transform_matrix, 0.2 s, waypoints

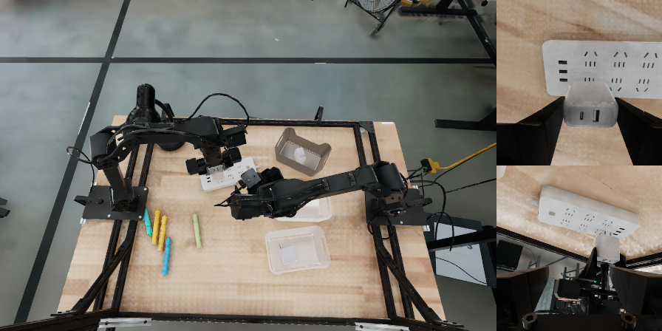R 36 31 171, 64 39 -66, -59 81 -9, 67. L 102 139 102, -4 -1 -100, 31 -95 -1, 47. Camera -262 26 923, 43 0 -90, 2 -100 1
right matrix: -0.495 -0.585 0.642 0.036 -0.448 0.805 0.389 0.031 -0.745 -0.095 -0.661 0.171; gripper: 0.067
left matrix: 0.949 0.313 -0.042 0.102 0.313 -0.950 -0.006 0.139 -0.041 -0.008 -0.999 0.102; gripper: 0.047

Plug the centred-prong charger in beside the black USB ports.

right matrix: -0.498 -0.585 0.640 0.036 -0.448 0.805 0.388 0.031 -0.743 -0.093 -0.663 0.171
left matrix: 0.949 0.311 -0.042 0.103 0.311 -0.950 -0.004 0.137 -0.042 -0.009 -0.999 0.095; gripper: 0.002
